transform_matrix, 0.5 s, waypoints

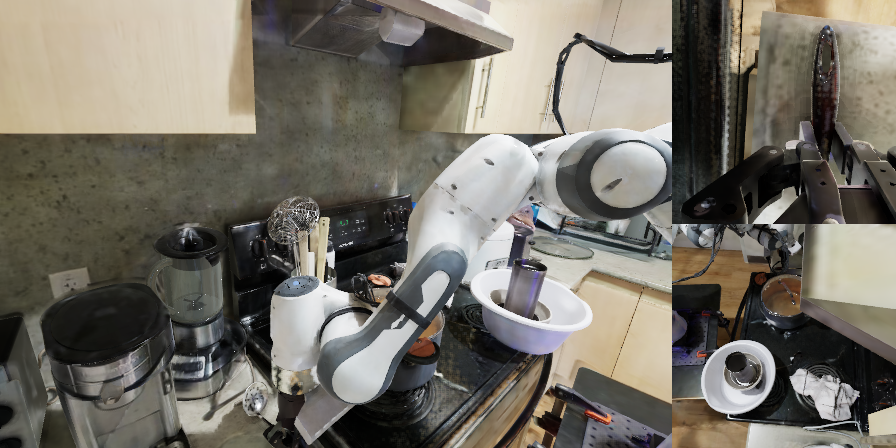R 549 374 -19, -1 -1 -100, 4 100 -1, 15. Camera 206 675 574, 63 -71 -31, -74 -67 3
matrix: -0.999 0.045 -0.009 0.549 0.045 0.999 -0.006 0.374 0.008 -0.007 -1.000 -0.019; gripper: 0.015

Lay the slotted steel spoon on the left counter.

matrix: -0.999 0.046 0.001 0.553 0.046 0.999 0.003 0.378 0.000 0.003 -1.000 -0.028; gripper: 0.000
